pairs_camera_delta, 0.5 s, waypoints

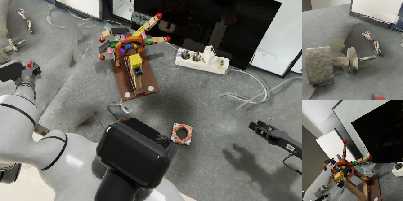R 291 70 754, -65 -46 60, 68 -2 73, 43. L -484 -133 1111, -29 -48 83, 93 -33 14, 34. Camera 1013, 0 -38 -93

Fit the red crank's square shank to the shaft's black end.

R: position x=+0 y=+0 z=+1 rotation rx=+0.1 ry=+0.2 rz=-0.1 grip=+1 | L: position x=-3 y=-7 z=+8 rotation rx=+0.3 ry=+0.0 rz=+0.5 grip=-34
